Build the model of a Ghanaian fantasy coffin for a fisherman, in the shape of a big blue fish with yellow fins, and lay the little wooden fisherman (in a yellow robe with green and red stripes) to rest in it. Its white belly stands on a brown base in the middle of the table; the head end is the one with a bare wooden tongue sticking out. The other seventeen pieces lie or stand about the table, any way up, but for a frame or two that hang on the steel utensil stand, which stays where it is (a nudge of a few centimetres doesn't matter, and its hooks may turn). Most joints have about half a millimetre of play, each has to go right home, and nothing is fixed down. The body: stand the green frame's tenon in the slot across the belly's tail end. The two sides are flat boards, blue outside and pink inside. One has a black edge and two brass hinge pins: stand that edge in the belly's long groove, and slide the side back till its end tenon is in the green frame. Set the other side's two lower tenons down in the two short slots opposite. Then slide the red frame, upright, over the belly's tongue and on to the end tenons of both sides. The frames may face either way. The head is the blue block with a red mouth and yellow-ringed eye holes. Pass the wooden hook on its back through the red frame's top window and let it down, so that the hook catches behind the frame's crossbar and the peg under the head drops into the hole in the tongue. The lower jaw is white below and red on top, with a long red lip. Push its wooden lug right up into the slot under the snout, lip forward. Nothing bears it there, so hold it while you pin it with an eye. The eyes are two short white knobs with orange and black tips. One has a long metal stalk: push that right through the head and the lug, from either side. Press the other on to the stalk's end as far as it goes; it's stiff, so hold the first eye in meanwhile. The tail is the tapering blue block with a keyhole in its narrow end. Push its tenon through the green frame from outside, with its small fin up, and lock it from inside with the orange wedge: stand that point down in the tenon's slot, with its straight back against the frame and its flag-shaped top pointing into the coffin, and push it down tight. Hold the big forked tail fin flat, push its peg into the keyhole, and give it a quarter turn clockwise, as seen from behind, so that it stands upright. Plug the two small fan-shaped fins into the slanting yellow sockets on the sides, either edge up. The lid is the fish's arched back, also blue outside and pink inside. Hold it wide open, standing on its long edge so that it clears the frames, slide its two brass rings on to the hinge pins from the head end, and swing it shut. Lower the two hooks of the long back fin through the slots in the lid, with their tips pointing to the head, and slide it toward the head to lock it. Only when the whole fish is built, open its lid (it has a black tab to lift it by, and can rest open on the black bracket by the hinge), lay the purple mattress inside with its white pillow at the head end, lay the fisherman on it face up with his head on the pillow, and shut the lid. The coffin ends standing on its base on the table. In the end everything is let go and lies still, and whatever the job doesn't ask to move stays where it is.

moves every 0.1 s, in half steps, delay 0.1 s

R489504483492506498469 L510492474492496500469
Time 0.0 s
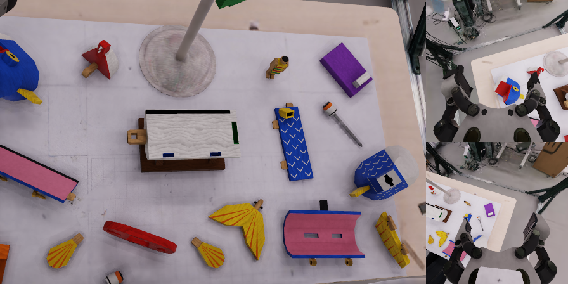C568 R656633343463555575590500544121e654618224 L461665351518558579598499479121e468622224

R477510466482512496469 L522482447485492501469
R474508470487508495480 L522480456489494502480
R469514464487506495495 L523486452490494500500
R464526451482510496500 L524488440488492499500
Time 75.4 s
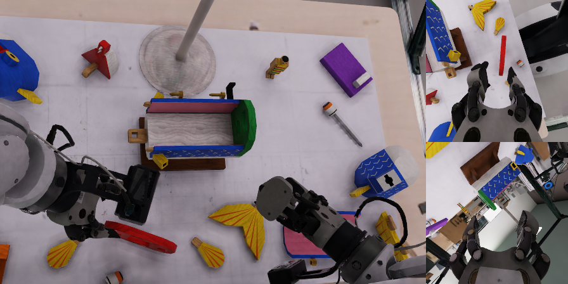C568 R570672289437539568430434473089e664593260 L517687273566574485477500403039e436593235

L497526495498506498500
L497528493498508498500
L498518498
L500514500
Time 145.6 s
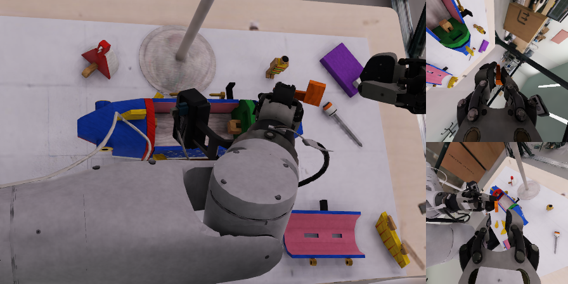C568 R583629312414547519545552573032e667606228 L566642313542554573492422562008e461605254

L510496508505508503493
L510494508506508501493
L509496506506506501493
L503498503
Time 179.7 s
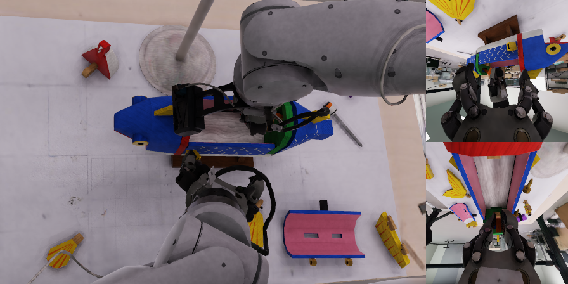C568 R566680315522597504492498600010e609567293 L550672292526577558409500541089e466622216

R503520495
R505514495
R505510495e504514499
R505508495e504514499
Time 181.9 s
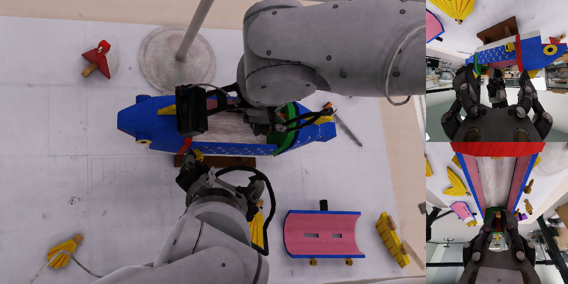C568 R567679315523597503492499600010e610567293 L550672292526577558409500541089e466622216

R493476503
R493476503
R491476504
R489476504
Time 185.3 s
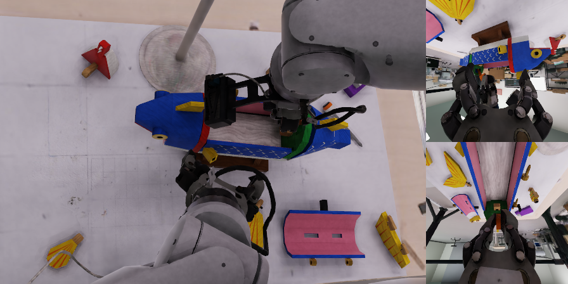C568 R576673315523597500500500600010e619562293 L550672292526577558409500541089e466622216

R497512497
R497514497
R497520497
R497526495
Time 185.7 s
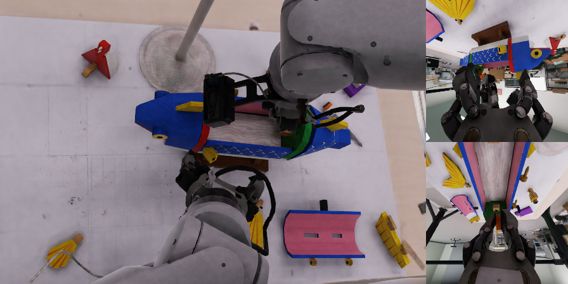C568 R576674315523597501500499600010e619563293 L550672292526577558409500541089e466622216

R497530493
R499530494
R497526493
R497522493
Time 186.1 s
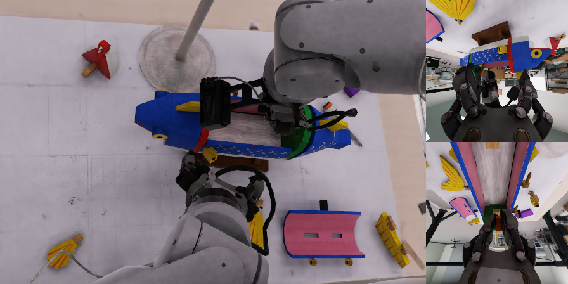C568 R576678315522597501500499600010e618565293 L550672292526577558409500541089e466622216

R499520494
R501520494
R503522497
R503520497
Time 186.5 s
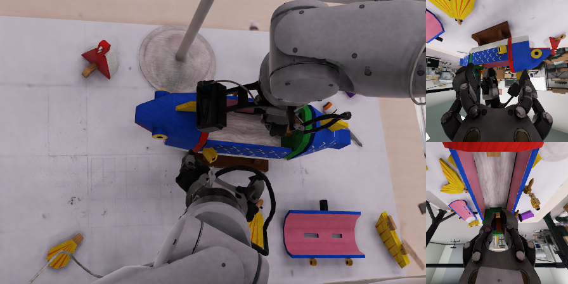C568 R575681315522598501500499600010e616567293 L550672292526577558409500541089e466622216

R503514495
R505510495
R505508497
R505508497
R505508497
R505508497
R505508495
R505508495
R505508497
R505508497
R505508495
R505508495
R505508497
R500502498
R498496502
R491492502
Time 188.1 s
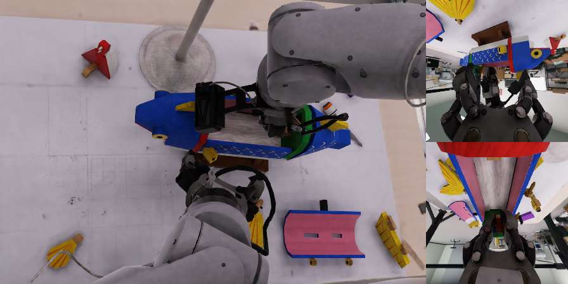C568 R575682315522598501500499600010e616568293 L550672292526577558409500541089e466622216

R483490502
R475488503
R469488501
R465482500
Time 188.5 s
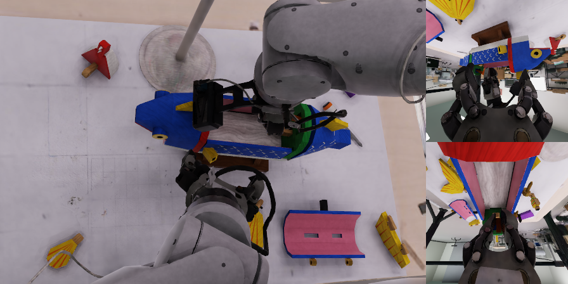C568 R574680315524597500500500600010e614568293 L550672292526577558409500541089e466622216

R465476500
R469466501
R475456503
R482452500
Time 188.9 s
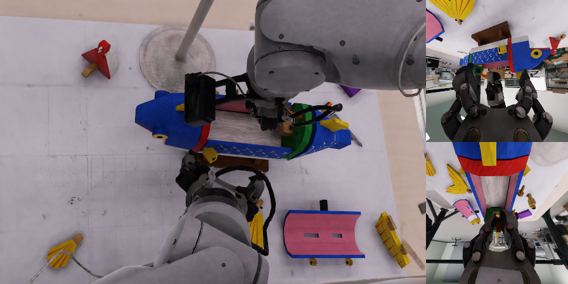C568 R570675316524597500500500600010e613565293 L550672292526577558409500541089e466622216

R486450499
R488468499
R487488501
R488500497
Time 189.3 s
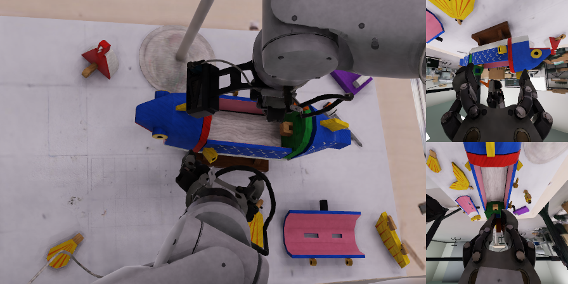C568 R569667316524597501500499600010e614561294 L550672292526577558409500541089e466622216

R491500496
R491500496
R490500498
R490500498
R490500498
R490500498
R490500498
R490500498
R490500498
R494500499
R496500499
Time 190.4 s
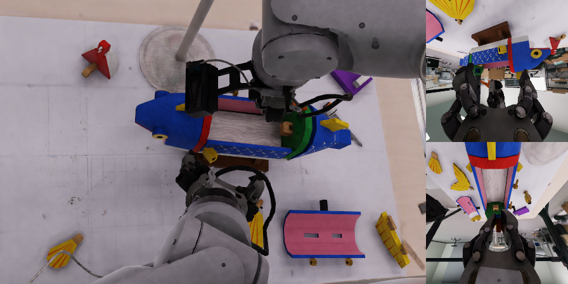C568 R568667316523597501500499600010e614561294 L550672292526577558409500541089e466622216

R496500499
R496500499
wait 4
Re519524498
Re534550495
R501504496e539564492
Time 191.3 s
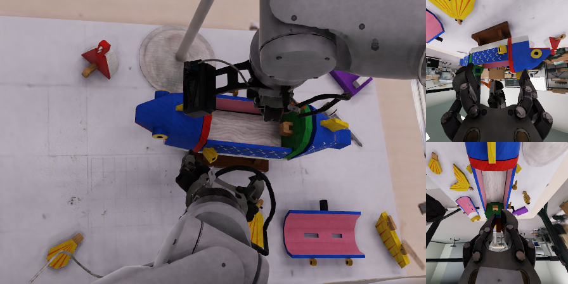C568 R567667316523597502499499600010e616564293 L550672292526577558409500541089e466622216

R501506494e536566487
R501504494e532568485
R501504494e527568479
R499504494e518550483
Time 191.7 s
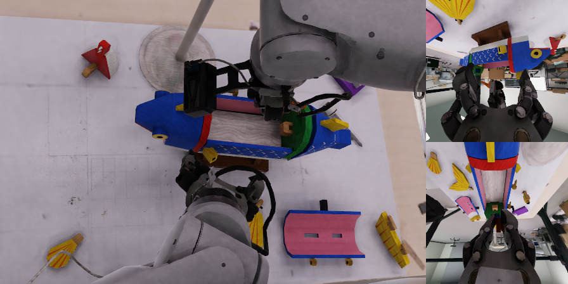C568 R568667316523597502499498600010e621576291 L550672292526577558409500541089e466622216

R499504494
hold
hold
hold
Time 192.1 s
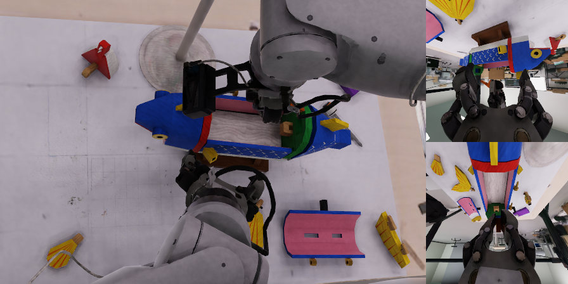C568 R567667315522598500500500600010e623581289 L550672292526577558409500541089e466622216

hold
hold
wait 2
R495496497498508508491 L483478504491504496460
R491492496495516515491 L463458510481506492460
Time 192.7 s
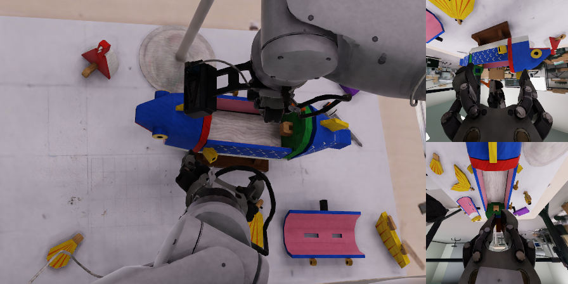C568 R567667315521598500501500600010e624581289 L550672291527578556409502542083e464621216

R487488495491524523491 L448444521494514499460
R483486492489528524491e530468503 L447444517508524508470
R483484492488530526491e530462505 L449452507515526514482
R487480501491528523491 L452452506519526515493
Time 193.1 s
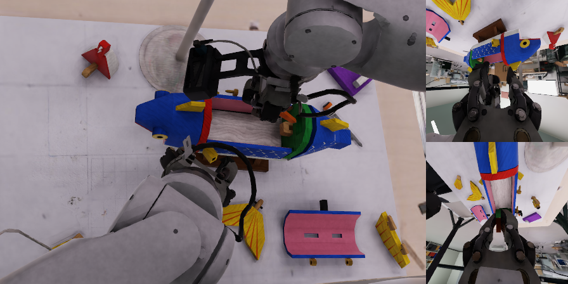C568 R563665313504599490517509598010e629580289 L541663293533580550415502553032e454615219

R486482497490530525491 L455456500522528513500
R479484493490530526491 L455458498524526513500
R480486489489528524491e533494491 L456462494526524514500
R478486489489528524491e531494490 L461464493526524512500
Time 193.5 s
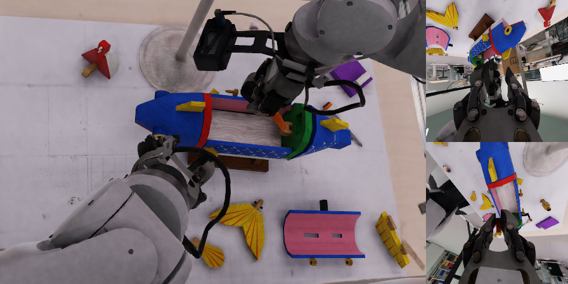C568 R559661312483597484534521592010e636578287 L533653293536575556428484567028e442606218

R479484493489528524491 L462470487524524513500
R477484493488530526491 L462472486526522514500
R475486490488530526491 L467476484528520512500
R476486487489528524491 L467480482526520514500
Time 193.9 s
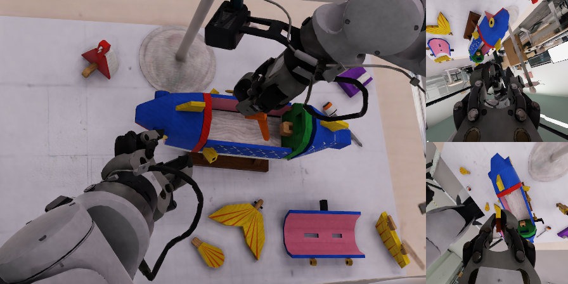C568 R553658310462591482547536581010e643579284 L525646292539566564442464573028e432593214

R476488487489528524491 L469484481526520514500
R474488486488528526491 L473484484528518514500
R474488488486528526491 L473490482528516514500
R474488488486530526491 L475490482528516514500
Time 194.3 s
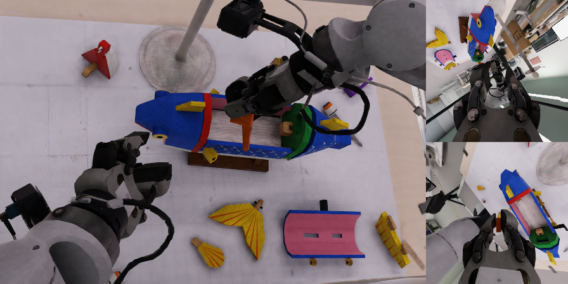C568 R547655307443580484554551567010e649584279 L519641290543555572456443570028e426582210

R474488488489530524491 L478494481527514516500
R475490484489528524491 L479496483529514517500
R475490484486528526491 L481500484528514514500
R474492486486528526491 L481502484528512514500
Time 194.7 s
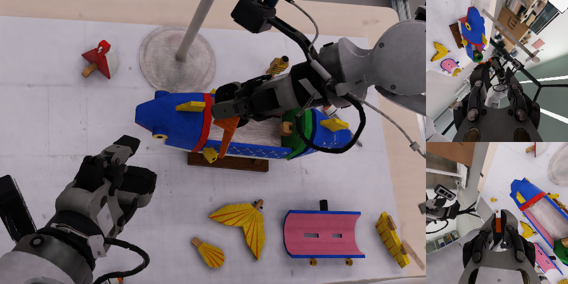C568 R542652306428569491555565553010e654588274 L516638287545544578469426560028e423575208

R474494486487528524491 L483504484529512517500
R475492484487528524491 L485506484529512517500
R475492484486528526491 L487508485527512516500
R476494487488528526491 L489508485527512518500
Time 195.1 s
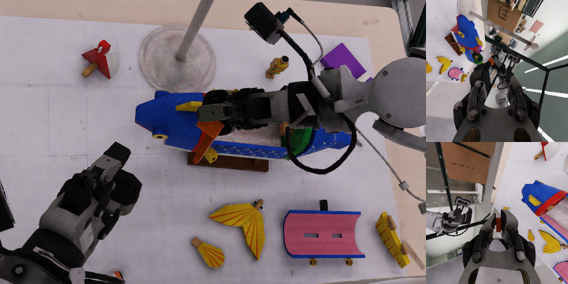C568 R535649304415552504550580533010e657594267 L513637285549529582485410541028e423574207

R476496487486528526491 L487514483529504519500
R475496484486528526491 L488520481529500517500
R477498485487528524491 L497532477526496512500
R475498482487526524491 L500538480522494511500
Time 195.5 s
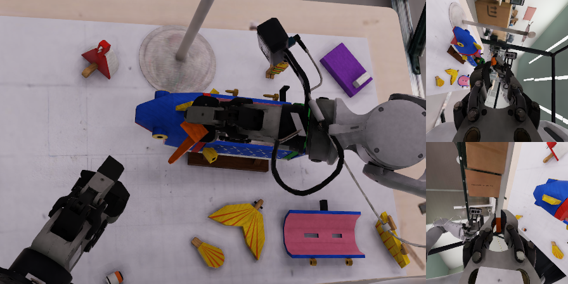C568 R531647303409536519539591516010e658600260 L511639282549516586498402520028e424577205

R483498486491514514491 L503528486509496504500
R482500488490514516491 L501512494
R480496496491524523491
R478504487486528526491
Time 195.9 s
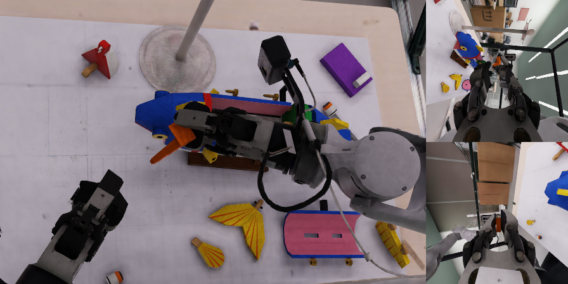C568 R527646301408524531527596506010e656606256 L511643280546512588500401513028e427584203

R481504485487524524491
R486504491491516514491
R487504495491516512491
R486502497490520518491
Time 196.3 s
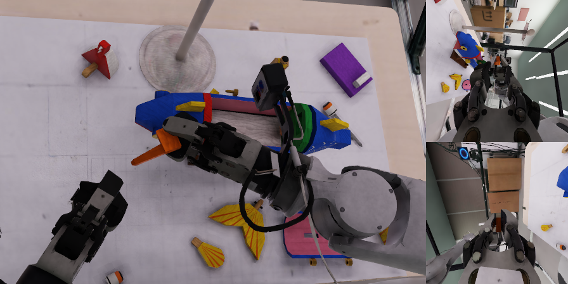C568 R524646299411515542515599496010e653612251 L511644280546512588500401513028e427584203

R488504491490518516491
R487506493491516514491
R488504497492518517491
R491506496495512511491
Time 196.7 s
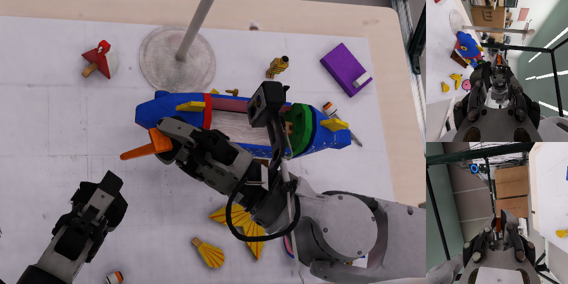C568 R522646299416507553502599489010e649616246 L511644279546512588500401513028e427584203

R495506495
hold
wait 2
L507502514
L515502526502500502500
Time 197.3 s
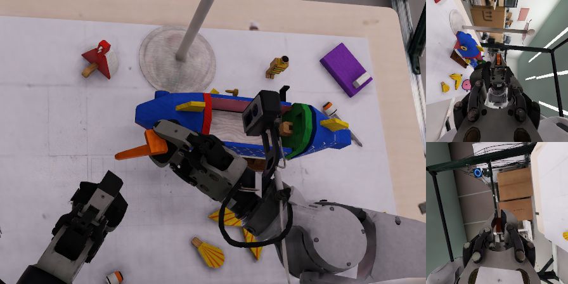C568 R521646299418504557497599488010e647619244 L511644280546512588500401513028e427584203

L516500530
L512498529
L511500525
L507498516
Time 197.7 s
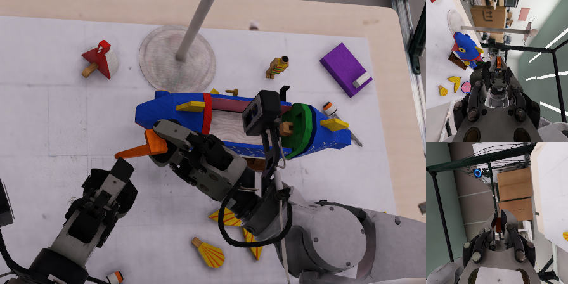C568 R521646299418504557497599488010e647619244 L514645284546512588501401513028e429588204

L503498513
L505500513
L507500516
L506500518
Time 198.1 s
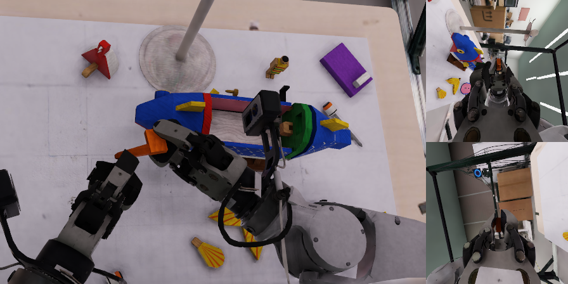C568 R521646299418504557497599488010e647619244 L516645286546512588501401513028e430589205

L506500518
L504498511502500502472
L501498506502500502472
L499498504502500500485
